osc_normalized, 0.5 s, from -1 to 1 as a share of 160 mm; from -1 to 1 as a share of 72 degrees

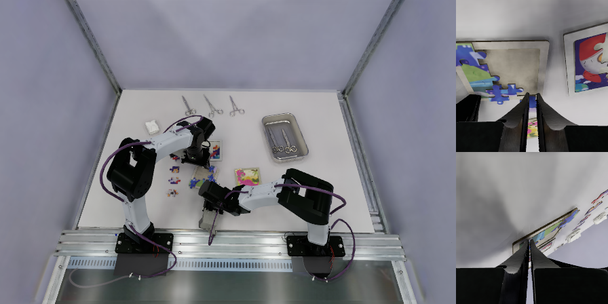R 204 86 14, 35 49 -80, 5 84 54, 0. L 298 103 41, 7 4 -100, 97 -22 6, 7. Camera -176 0 942, 52 1 -86, 2 -100 0

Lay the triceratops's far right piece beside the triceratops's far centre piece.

[0.002, 0.000, 0.000, 0.000, 0.000, 0.000, 1.00, 0.001, 0.003, -0.002, 0.003, 0.002, 0.000, 1.00]
